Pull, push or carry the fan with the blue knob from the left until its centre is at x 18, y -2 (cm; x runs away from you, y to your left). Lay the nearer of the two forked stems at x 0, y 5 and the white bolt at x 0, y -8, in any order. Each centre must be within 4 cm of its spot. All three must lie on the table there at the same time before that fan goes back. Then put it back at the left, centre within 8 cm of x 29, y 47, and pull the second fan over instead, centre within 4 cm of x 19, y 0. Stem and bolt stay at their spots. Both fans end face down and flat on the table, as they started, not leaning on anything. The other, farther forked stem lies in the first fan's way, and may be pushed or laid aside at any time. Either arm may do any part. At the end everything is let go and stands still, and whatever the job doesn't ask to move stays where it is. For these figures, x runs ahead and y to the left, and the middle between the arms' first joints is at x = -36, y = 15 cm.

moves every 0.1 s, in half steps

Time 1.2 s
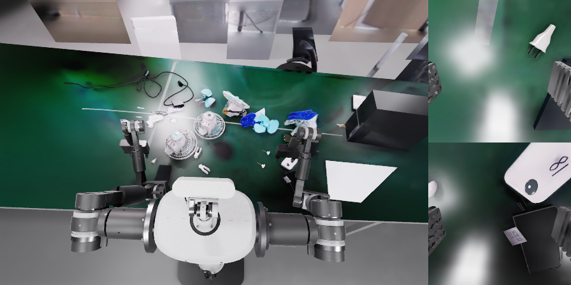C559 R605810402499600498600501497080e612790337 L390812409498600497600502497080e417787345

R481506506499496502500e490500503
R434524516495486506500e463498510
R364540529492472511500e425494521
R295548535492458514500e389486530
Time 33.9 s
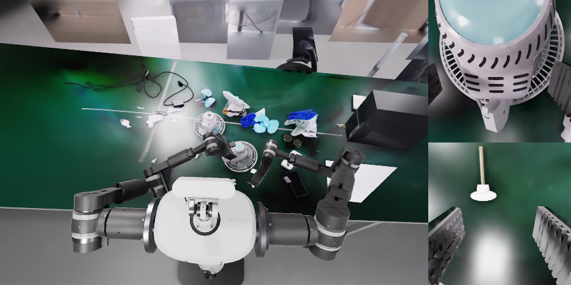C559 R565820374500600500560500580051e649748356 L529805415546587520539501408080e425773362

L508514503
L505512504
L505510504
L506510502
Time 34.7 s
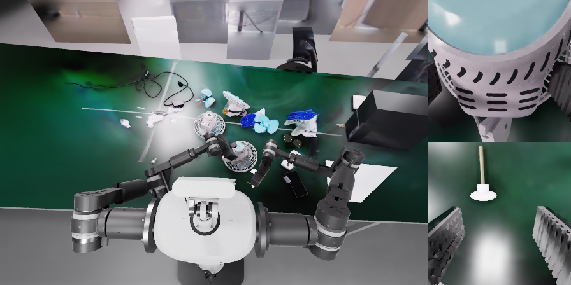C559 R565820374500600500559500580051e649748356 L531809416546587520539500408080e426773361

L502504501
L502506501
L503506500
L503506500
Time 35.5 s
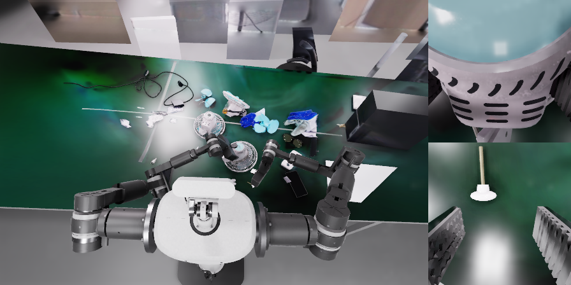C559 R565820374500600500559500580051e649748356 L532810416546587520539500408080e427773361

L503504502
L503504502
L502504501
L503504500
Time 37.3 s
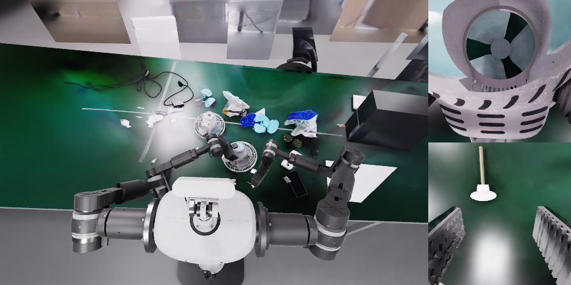C559 R565820374500600500559500580051e649748356 L532811416545587519539500408078e428773361

L503476500
L502474501
L503478502
L502476501
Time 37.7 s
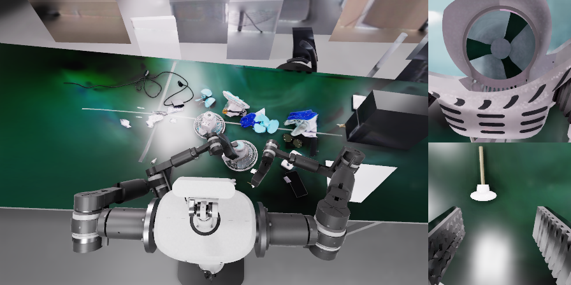C559 R565820374500600500559500580051e649748356 L532807416545587519539500408078e428772362

L502472501
L502476501
L502488501
L502496501e494494508
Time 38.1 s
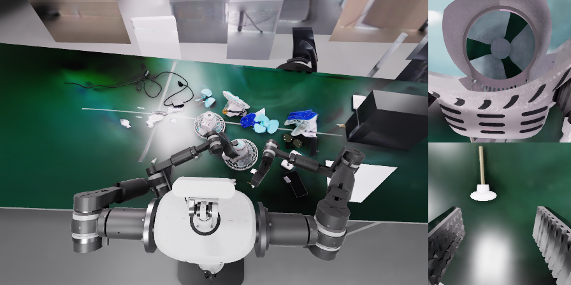C559 R565820374500600500559500580051e649748356 L532803416545587519539500408078e429770363

Le494496508
hold
hold
hold
L492490504500496500490e497500500
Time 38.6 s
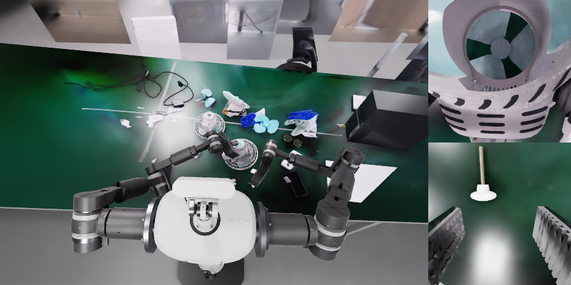C559 R565820374500600500559500580051e649748356 L532803416545587520539500408078e428770364

L467462515500486503490e491498506
L431428529500474503490e483496510
L399400540502464501490e475496514
L374382544503456500490e471494516
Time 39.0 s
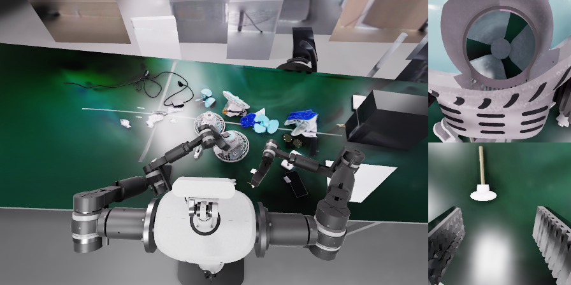C559 R565820374500600500559500580051e649748356 L515787422537588529559502419078e425769366

L356378538503450500490e473490517
L353384528502448497490e473490517
L364400516504452495490e475490514
L388422507504462495490e479492512
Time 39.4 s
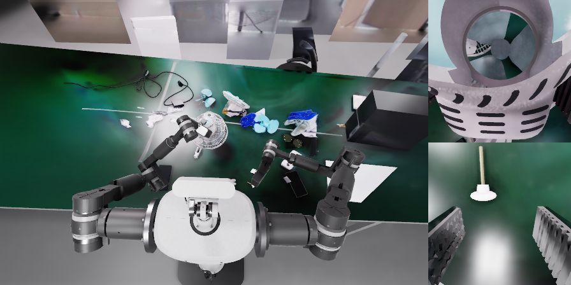C559 R565820374500600500559500580051e649748356 L485765427525587541584502446078e419767369

L432452502502478497490e487494508
L476480502501492498490e495498504
L496496502
hold
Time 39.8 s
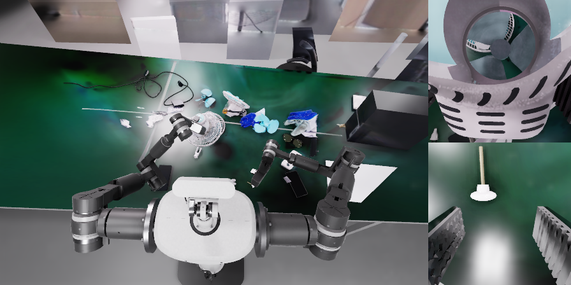C559 R565820374500600500559500580051e649748356 L479761427523587544587501451078e417768369

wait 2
L473524513498486499490e484516491
L400582541495454496490e445554467
L315648560494422495490e403590436
L260680547494408501490e379602411
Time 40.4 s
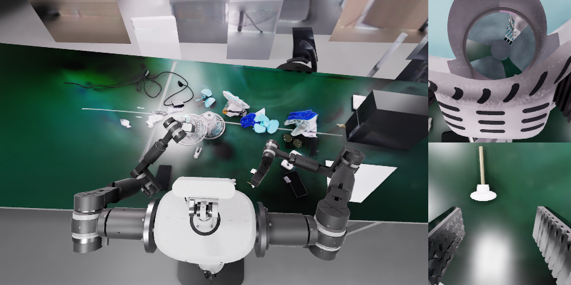C559 R565820374500600500559500580051e649748356 L454780437508587549600497491077e407778362

L261664518498418509490e387586407
L332610498500448510490e422554430
L429548492499480504490e465522470
L486512495
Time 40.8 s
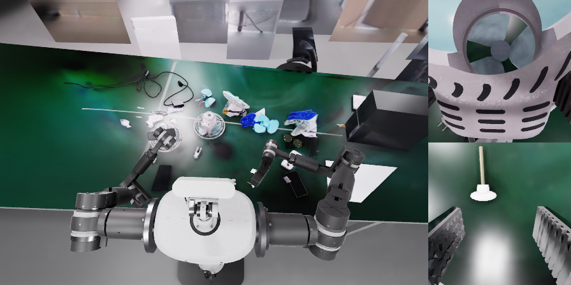C559 R565820374500600500559500580051e649748356 L426798437488587548597501523077e392788350

hold
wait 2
L500512500
L499524502503500500490
L498518499
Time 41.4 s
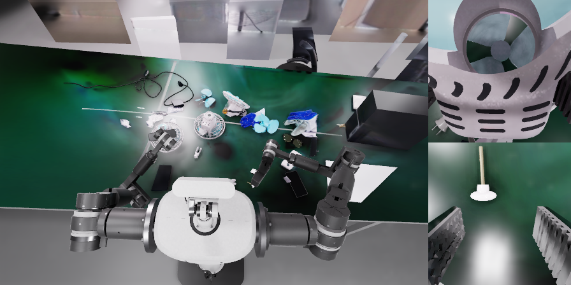C559 R565820374500600500559500580051e649748356 L426800438489586549597500522077e392789348

L498518496502500501490
L500520500
L500522497
L498518499502500501490
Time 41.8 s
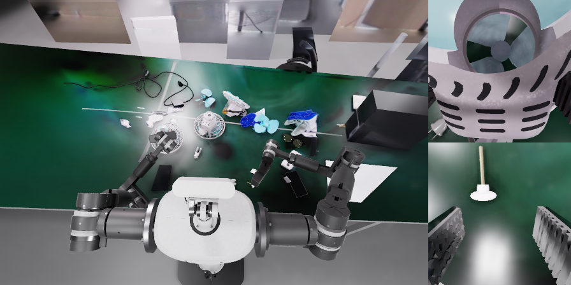C559 R565820374500600500559500580051e649748356 L426804438489586550597500522077e391791346

L498518499
L500518497
L500514500
L500512500502500501490e507508488
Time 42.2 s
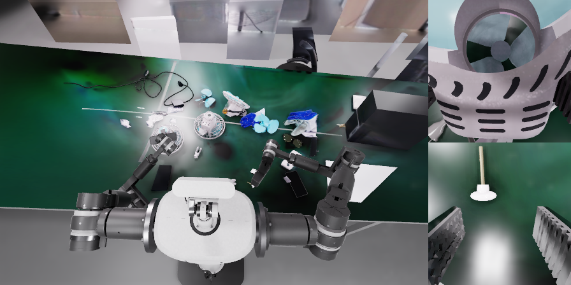C559 R565820374500600500559500580051e649748356 L426807438488585551597500522077e390792344

L498512499e506510485
L500514497
L501510498
L500508500502500501490
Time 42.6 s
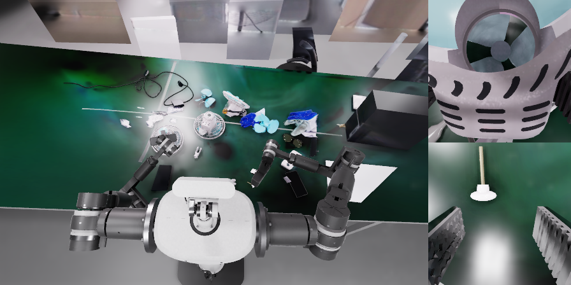C559 R565820374500600500559500580051e649748356 L426809438487585552597501522077e390793342

L500508500
L501508498
L500506500
L500506500
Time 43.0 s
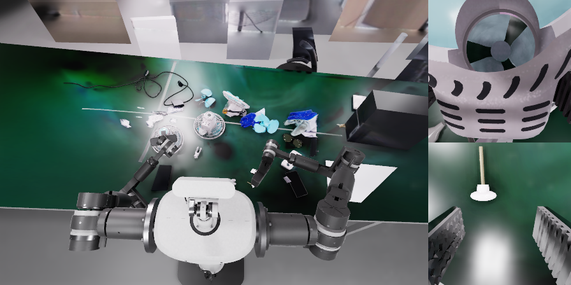C559 R565820374500600500559500580051e649748356 L426810438487584552597501522077e390794341

L498506499
L498506499
L500506500
L500506500503500500490
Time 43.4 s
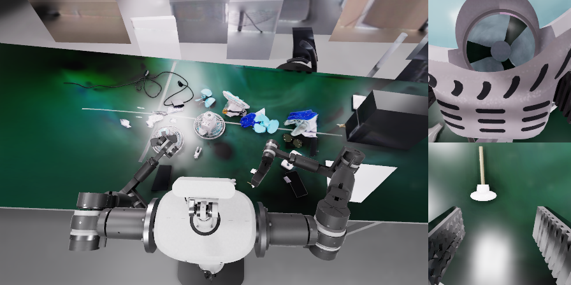C559 R565820374500600500559500580051e649748356 L426811438488584552597500522077e390794341

L500504500
L500506497
L500506500
L500506500
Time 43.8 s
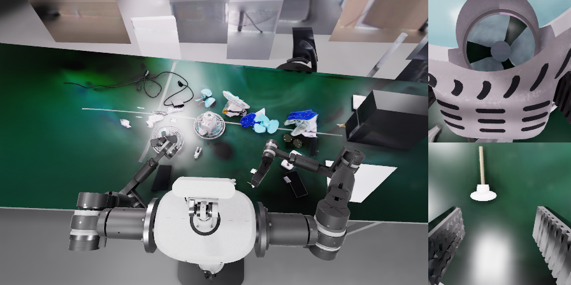C559 R565820374500600500559500580051e649748356 L426812438488584553597500522077e390794340

L498506499e510504493
L500504500e510504493
L501504498
hold
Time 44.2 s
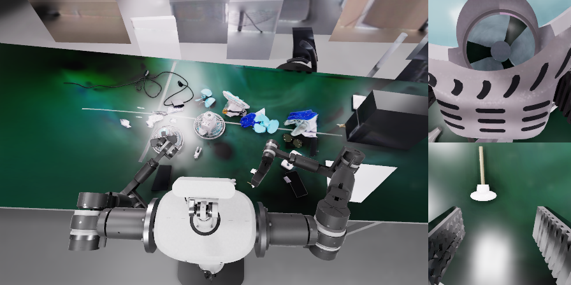C559 R565820374500600500559500580051e649748356 L426812438487583554597500522077e391795339

hold
hold
L500500500500500500514
hold
L503490492
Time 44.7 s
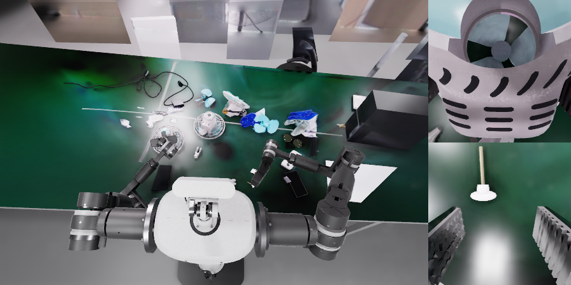C559 R565820374500600500559500580051e649748356 L426812438487583554597500522082e391795339

L503480485
L505474486
L504474488
L503482492
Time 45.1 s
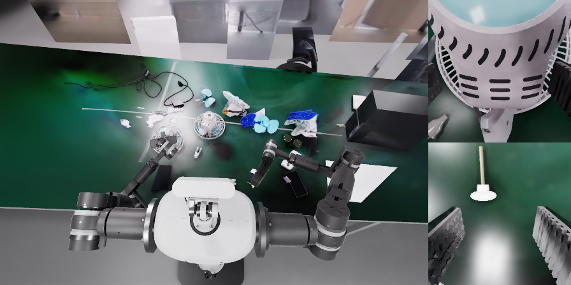C559 R565820374500600500559500580051e649748356 L426808435487584553597500523080e392795339

L504482495
L502476494
L502480497
L502480501
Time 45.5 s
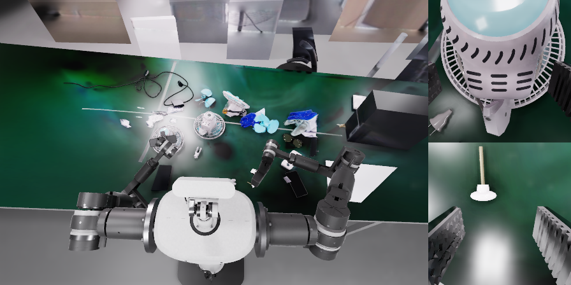C559 R565820374500600500559500580051e649748356 L427804434487584553597500523080e393794341

L500474500
L500480500e516498505
L500480503e516498505
L502474501
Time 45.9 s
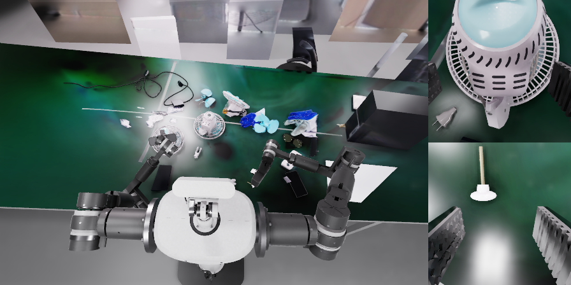C559 R565820374500600500559500580051e649748356 L427800434487584553597501523080e395793342

L502480501
L502490501
hold
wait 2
L536492509497512500500e518492516
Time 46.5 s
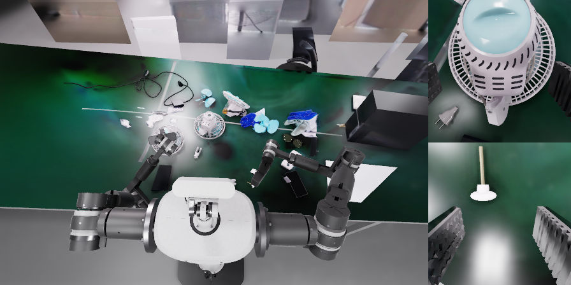C559 R565820374500600500559500580051e649748356 L428798434488584553598501521080e397792344

L617474527493538502500e558470545
L677452536493556502500e589450565
L654448527497548500500e577452554
L573468512500520500500e537476524
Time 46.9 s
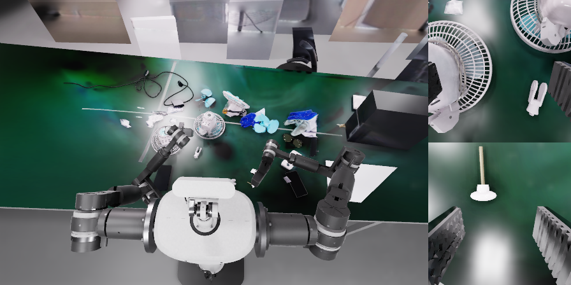C559 R565820374500600500559500580051e649748356 L456790439504586551599502489080e410785353

L515490503
hold
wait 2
L508500509500502500500e502496504
L530504530500510500500e512486514
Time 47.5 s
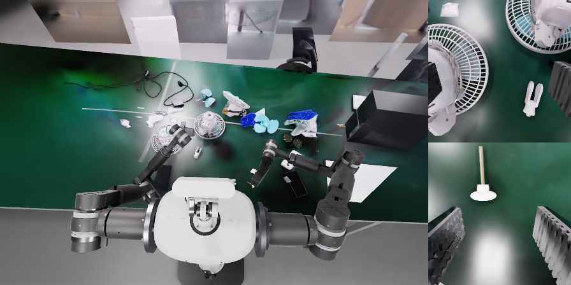C559 R565820374500600500559500580051e649748356 L458790441504586551599503487080e411783355

L558508553500520500500e525472526
L577510567497524500500e537458537
L588512572497526500500e544448542
L589510571498526499500e542446541
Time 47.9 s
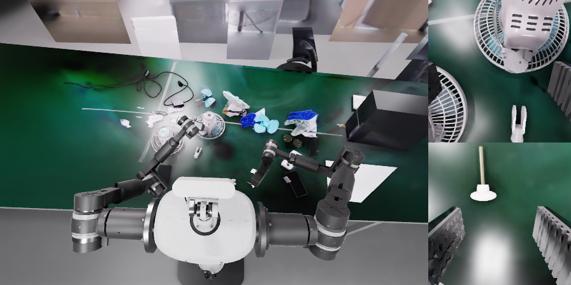C559 R565820374500600500559500580051e649748356 L475794454514586548595503468080e418775362

L582508558498524496500e540448534
L565504543498518496500e533458527
L540502527498510499500e521472518
L516498512e510488507
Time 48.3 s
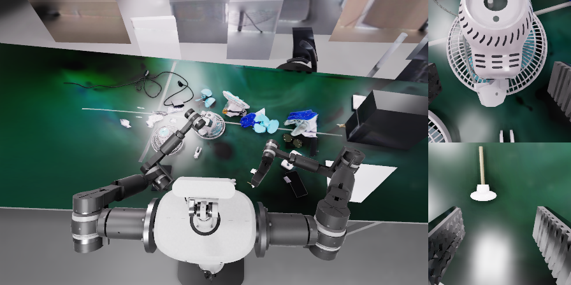C559 R565820374500600500559500580051e649748356 L486795462520587545591501458080e423768366

L503498502
hold
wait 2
L502510504
L504522511500498500500
